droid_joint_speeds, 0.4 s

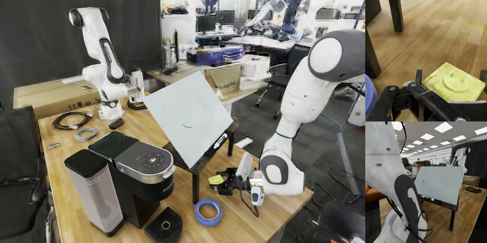R joints -37 55 8 -122 135 120 -3, 571 -134 31, 90 23 -38, 24 -97 -1, 78. Camera 244 414 698, 59 -64 -50, -75 -66 -3

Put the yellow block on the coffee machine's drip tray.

[0.00, -0.27, 0.10, -0.45, 0.27, -0.08, -0.18, 0.57]
